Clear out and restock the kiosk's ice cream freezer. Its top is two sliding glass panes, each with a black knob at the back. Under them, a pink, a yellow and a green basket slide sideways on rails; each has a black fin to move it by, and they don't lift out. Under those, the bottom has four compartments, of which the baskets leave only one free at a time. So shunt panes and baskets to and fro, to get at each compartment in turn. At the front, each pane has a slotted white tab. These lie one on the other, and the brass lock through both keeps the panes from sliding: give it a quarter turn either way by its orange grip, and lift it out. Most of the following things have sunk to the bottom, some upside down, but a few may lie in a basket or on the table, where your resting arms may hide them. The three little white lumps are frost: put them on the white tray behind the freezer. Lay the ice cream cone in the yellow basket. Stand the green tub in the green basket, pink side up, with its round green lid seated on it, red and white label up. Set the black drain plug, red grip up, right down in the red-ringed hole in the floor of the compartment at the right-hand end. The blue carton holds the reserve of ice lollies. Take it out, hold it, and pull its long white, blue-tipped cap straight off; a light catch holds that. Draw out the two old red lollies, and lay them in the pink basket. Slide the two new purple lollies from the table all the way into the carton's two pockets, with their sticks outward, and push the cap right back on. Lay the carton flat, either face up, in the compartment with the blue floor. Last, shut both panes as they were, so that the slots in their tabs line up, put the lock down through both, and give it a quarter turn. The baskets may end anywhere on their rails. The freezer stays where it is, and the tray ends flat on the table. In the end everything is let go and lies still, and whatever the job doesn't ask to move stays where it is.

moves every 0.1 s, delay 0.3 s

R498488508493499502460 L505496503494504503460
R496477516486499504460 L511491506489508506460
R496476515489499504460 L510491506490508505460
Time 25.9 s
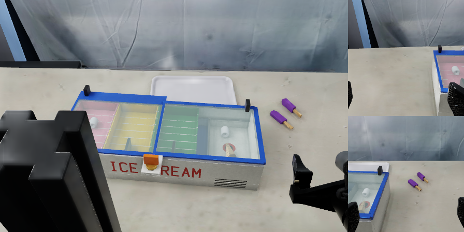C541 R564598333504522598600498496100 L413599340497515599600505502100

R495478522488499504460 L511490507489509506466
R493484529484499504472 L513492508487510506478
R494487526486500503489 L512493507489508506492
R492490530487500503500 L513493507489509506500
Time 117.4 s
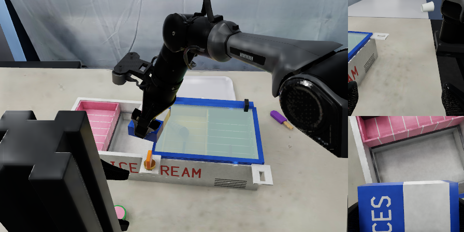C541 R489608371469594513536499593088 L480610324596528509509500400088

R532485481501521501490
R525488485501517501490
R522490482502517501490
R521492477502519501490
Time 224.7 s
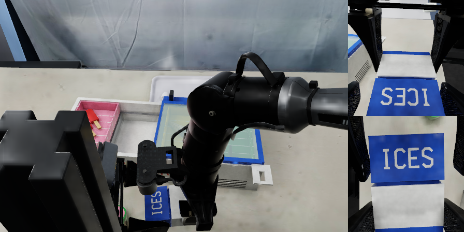C541 R507612324487599505494495600063 L494614325596527510510500400083

R515515505499512500490 L476495517503493506460
R512514507500513501490 L485498526503491506472
R511512509501514502490 L491498536505488507484
R511513509501515502490 L494497542506486506495
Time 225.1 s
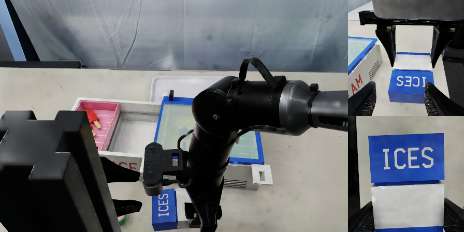C541 R510615324490599503500497600063 L484608327595527513513503401044

R513513508501515502490 L492496545505484506500
R514514509501515502490 L490494548505483506500
R513513508501515502490 L489494547504483506500
R512517509501515502490 L487494547504483506500
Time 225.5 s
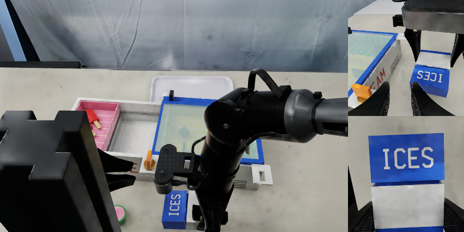C541 R515620326491599504515498599063 L481607336592531524523508403022

R512520509500515501490 L485494547503482506500
R511520509500514501490 L486495544502483506500
R507529507500510501490 L483496544500482506500
R502537505501506501490 L481498545499481506500
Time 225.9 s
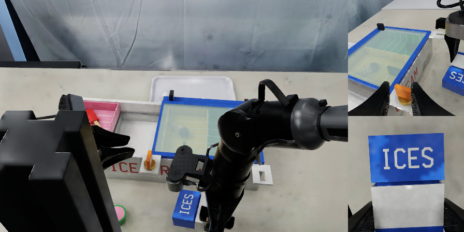C541 R520625327491599505531498595063 L479604350585534541538514409022

R499536504501504501490 L482500540498483505500
R498523503 L480502540496482505500
R497510502 L477502541495480506500
R498503501 L480503533495483505500
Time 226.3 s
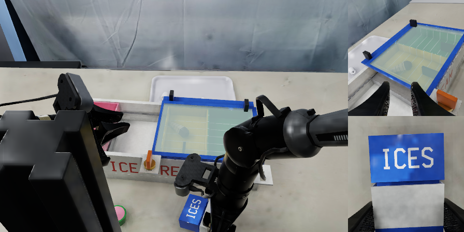C541 R523635329492600505540498591063 L475601363574537556553518417022

R498502500 L477505533494482505500
R499502499 L474506534492480505500
R499502499 L471508535490478506500
L469510532488477506500
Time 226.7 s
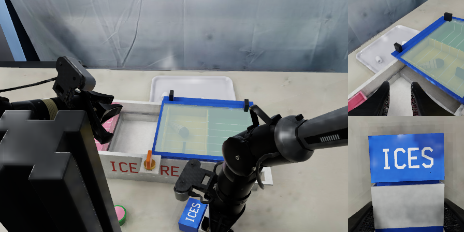C541 R523639329491599506542498591063 L469600374561542567567519428022

L469515526485478505500
L470517520484479505500
L473520514483480504500
L475521509482481503500
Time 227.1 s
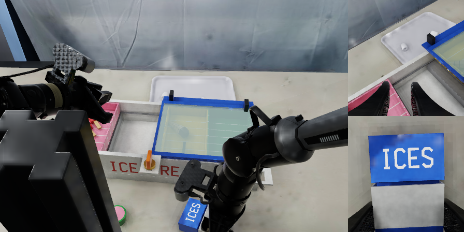C541 R523639329491599507542498591063 L461601384543551575580516443022

L478523503480483503500
L480523499479484503500
L482524494478485503500
L485524490478485502500
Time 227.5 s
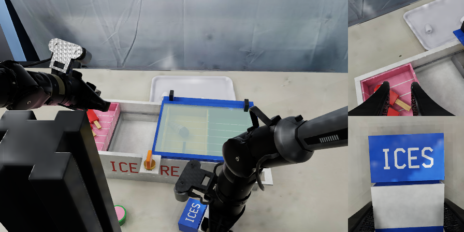C541 R522639329491599507542498591063 L454605389525564573591511459022

L488524486477487502500
L490524483477487501500
L493523478476488500500
L495522475476489500500
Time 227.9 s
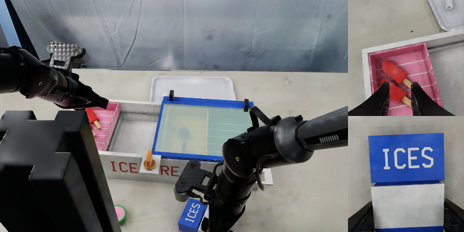C541 R522639329491599507542498591063 L449611387512579560596506473022

L499519472475491500500
L502516471475492499500
L503518474478494499500
L503522477482496499500
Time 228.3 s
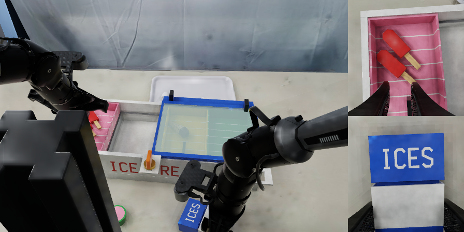C541 R522639329491599507542498591063 L447616381505591541599501485022

L501524485488498500500
L500523491493499501500
L499524494495500501500
L499525496496500501500
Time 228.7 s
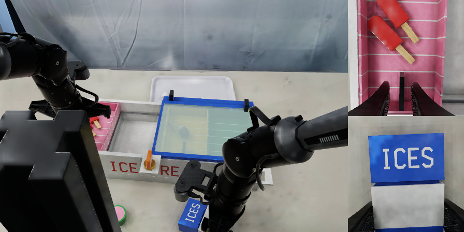C541 R522639329491599507542498591063 L448621374504597523600497493022

L514518496
L529512494
L532507494
L536503495
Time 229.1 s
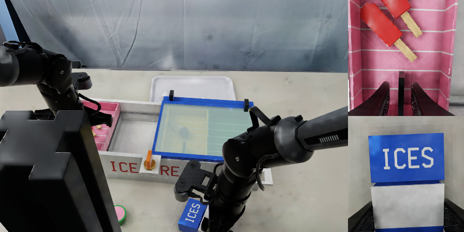C541 R522639329491599507542498591063 L448626373504598519600498493022

L539503494
L534503495
L535503495
L533503495
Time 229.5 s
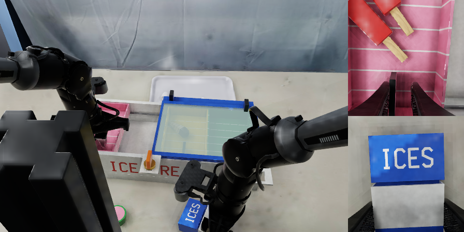C541 R522639329491599507542498591063 L458628372504598519600497494022

L532503495
L522503495
L518503496
L516503496
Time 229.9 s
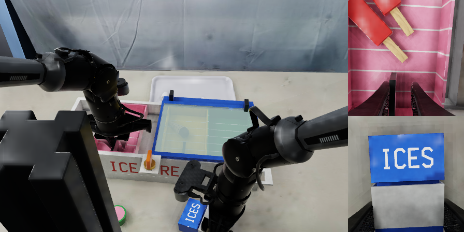C541 R522639329491599507542498591063 L470628371504598518600497494022

L516503496
L514503496
L511503496
L510503497499501501500
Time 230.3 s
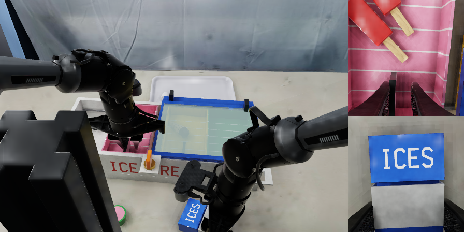C541 R522639329491599507542498591063 L476628370504598518600497495022

L510503497
L510503497
L510503497
L507503497
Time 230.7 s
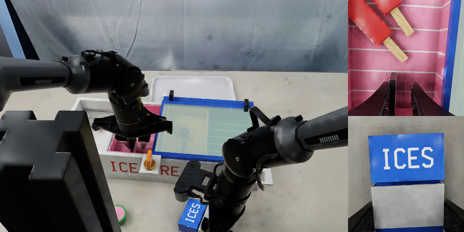C541 R522639329491599507542498591063 L480628370505598519600496495022

L504503497
L502503497
L502503497
L502503497
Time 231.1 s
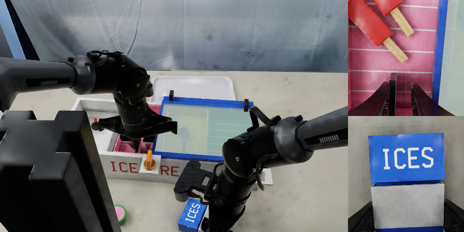C541 R522639329491599507542498591063 L482628370505598519600496495022

L502503497
L501502498
L501502498
L501501498
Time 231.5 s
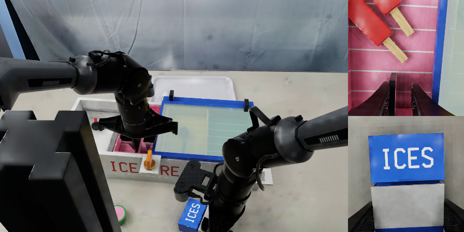C541 R522639329491599507542498591063 L482628369504598518600497494022

hold
hold
R500500500500500500516 L496486501
R500500500500500500516 L491471502
R500500500500500500514 L489463503
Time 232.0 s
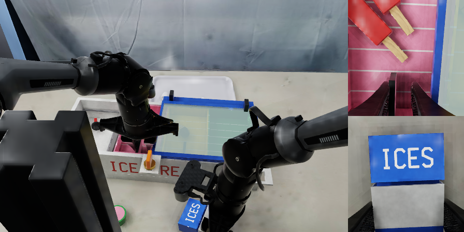C541 R522639329491599507542498591063 L482629369503598518600498494022

R501485501 L479465512500496499518
R503471501500501501500 L469472521500491498518
R503462502 L463479525500489499509
R507461510502506501460 L460484527500489499500
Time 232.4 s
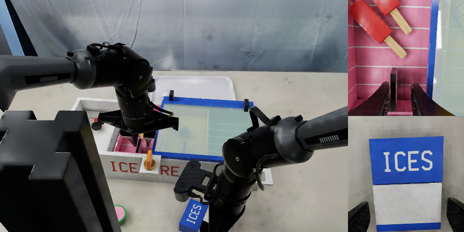C541 R522639329491599507542498591078 L482625369503598517600498493022

R510462518503510501460 L460486528500489499500
R512465523504512501461 L461489527500489499500
R512465526505513502481 L461494527500489499500
R512465527506514502493 L460501527500489500500
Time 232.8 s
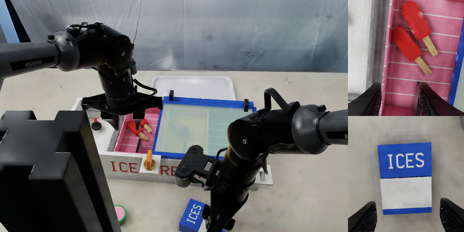C541 R522629330489599507545499589054 L473618377502598517600497504039

R512466527506514502500 L461504526499489500500
R513466529506516502500 L462511525498489500500
R514466531506517502500 L463516525497490500500
R514470527505515502500 L468516521497491500500
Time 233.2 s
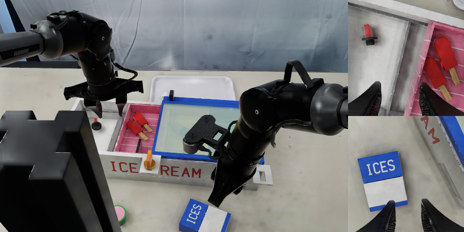C541 R525618338487598514558496582025 L462617386501598518599496516039

R514472529506516503500 L478510512498495500500
R515472532507517503500 L487502506
R513477526506514502500 L493498503
R514479529506516502500 L494497503
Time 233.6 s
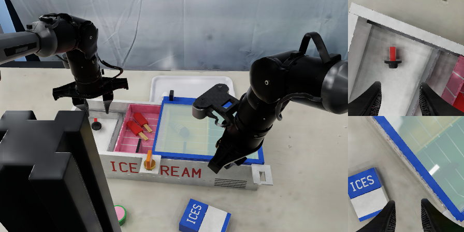C541 R528609347487597522571494570025 L453623393499599514596497526039

R516481533505518502500 L494497503
R518484539506521503500 L494497502
R519487541507522504500 L494498502
R518493543508523504500 L496498501
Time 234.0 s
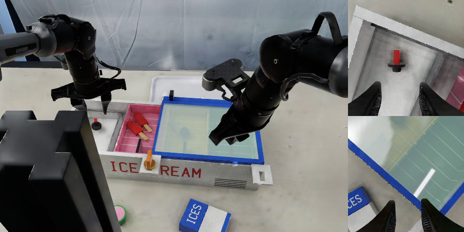C541 R530603354487595530580493559025 L452623393499599514596497527039

R517497544509523504500 L498498500
R517502545510523504500
R518505545510522504500
R517508544510521504500
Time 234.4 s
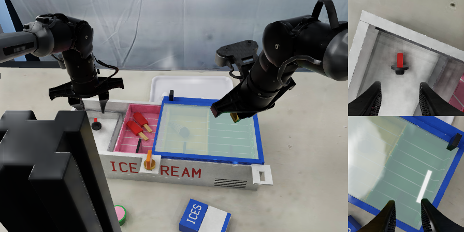C541 R535600367492592538593494535025 L451623394499599514596497527039

R515508539509518504500
R513507534508516503500
R510502523506510502500
R509500519505508501500
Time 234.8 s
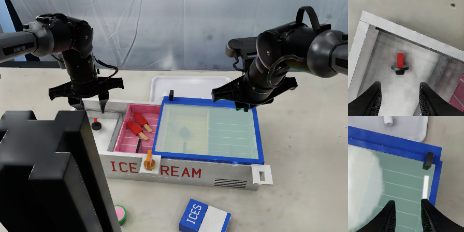C541 R539604380498588547599496511025 L451623394499599514596497527039

R509500518505507501500
R509500518505507501500
R508500516504506501500
R507499515504505500500
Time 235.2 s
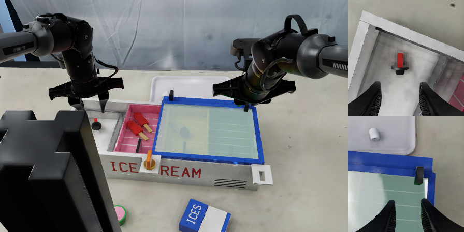C541 R540608386502586551600498499025 L451623394499599514596497527039

R507499514504505500500
R507499513504505500500
R507498513504505500500
R506497512503504500500
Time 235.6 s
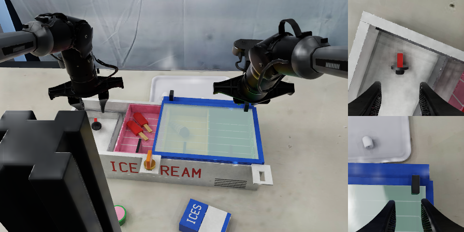C541 R541610389504585552600500493025 L451623394499599514596497527039

R506496509503502500500
R505495507
R505495506
R505495505
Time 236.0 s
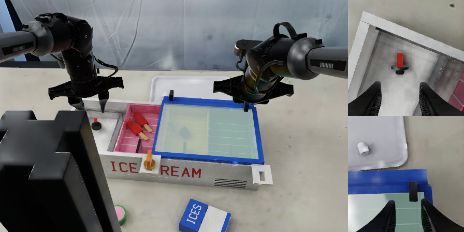C541 R542611392506584554599501488025 L451623394499599514596497527039

R505496505
R504496504
R502497503
R501498502
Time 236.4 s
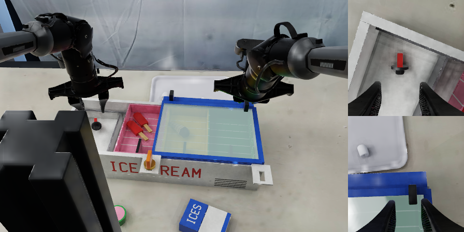C541 R543611392506584554599501488025 L451623394499599514596497527039

hold
hold
hold
hold
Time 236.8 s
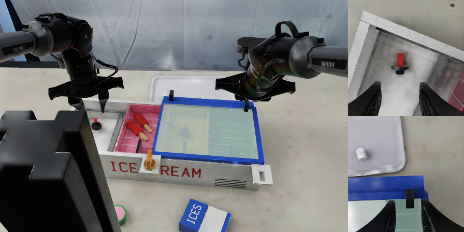C541 R544610393506583555599501488025 L451623394499599514596497527039

R500507502 L500513500497500502500
R501512505 L499524500494500503500
R501514506 L499530500492500503500
R501512503 L500525501494500502500
R501510501 L500521502497500501500
R501510500 L500518503
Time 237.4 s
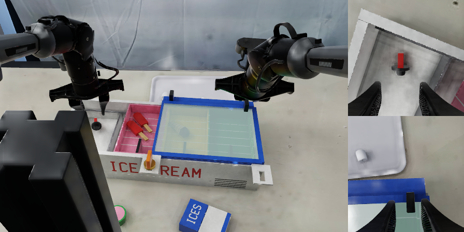C541 R544612395506583556599501488025 L451626394498599512596499527039

R502511500 L500518503
R502511499 L500519502
R502510499 L500518502
R502510498 L500517503
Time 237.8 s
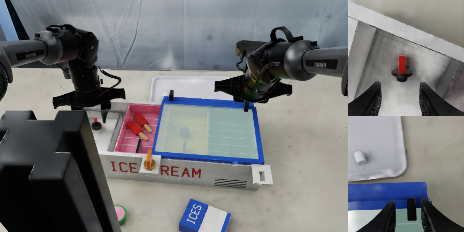C541 R544614396506582557599501488025 L450631394497600508596501528039

R502509498 L499517503
R501509498 L499517503
R501509498 L499515502
R501507497 L499512502
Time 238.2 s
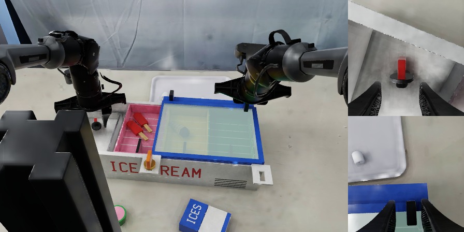C541 R544616397506582557599501488025 L450635394497600507596501527039

R501506496 L499509502
R501505496 L499507502
R501505496 L499507502
R501505496 L500506502
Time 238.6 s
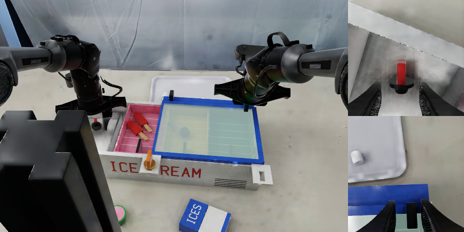C541 R544617398506582557599501488025 L450637394497600507596501527039

R501504497 L500504501
R501502498
hold
hold
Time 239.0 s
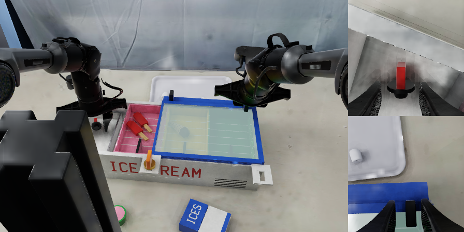C541 R544618397506583556599501488025 L450639394497600507596501527039

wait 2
L499499502
L499499504
L499499503
L500498503
L500498502500501500475
L500498502500501500475
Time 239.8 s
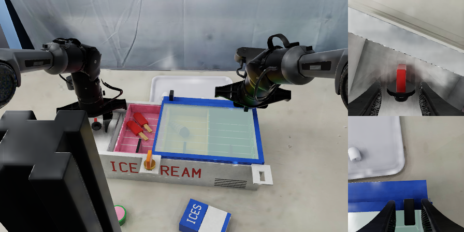C541 R544618397507583556599501487025 L450639394497600507596501527039

L500498501500501500487
L500498501500500500491
L500498501500500500491
L500498501500500500491
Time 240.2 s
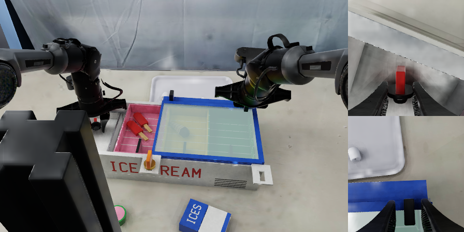C541 R544618397507583556599501487025 L450640395497600507596501528025

hold
hold
L501484499502500500490
L501467498505500499490
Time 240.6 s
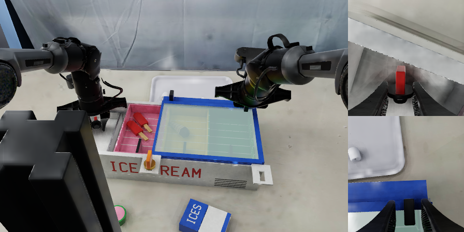C541 R544618397507583556599501487025 L450639396497600508596501528025

L501453498507500498490
L502445499509501497490
L502444498509501497490
L502445498509500498490
L502461498506500498490
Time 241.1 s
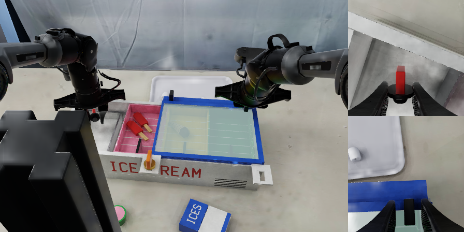C541 R544618397507583556599501488025 L450631396498599512596498528025

L502478498504500499490
L501490498
L501494498
L501494498
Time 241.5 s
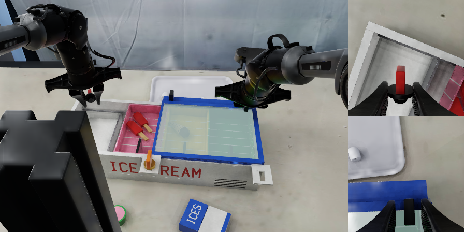C541 R544618397507583556599501488025 L451617396501598519596494528025

L501494498
L501496498
L500498498
hold
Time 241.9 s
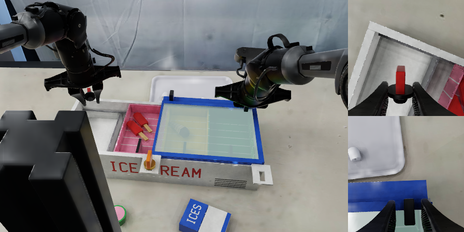C541 R544618397507583556599501488025 L450616395501598520596493527025

hold
hold
hold
hold
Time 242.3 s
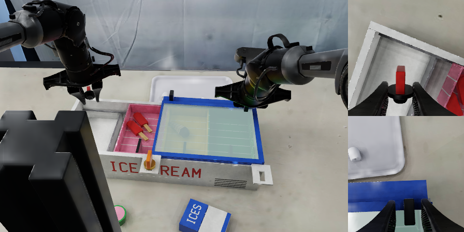C541 R544618397507583556599501488025 L451615395501598521596493527025

hold
L502501507506505498490
L505502514513510496490
R485500501 L506500518517512495490
R470500502 L507498519518512495490
R464500503 L504496517516509496490
R458499504 L503495515516509496490
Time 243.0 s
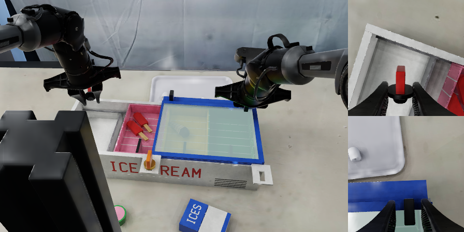C541 R544618397507583556599501487025 L451616396504596526597490521025

R449499504 L502495514517509496490
R448499504 L502494513516508496490
R446498504502498502500 L501493512517507497490
R444498504502498502500 L499492510518507498490
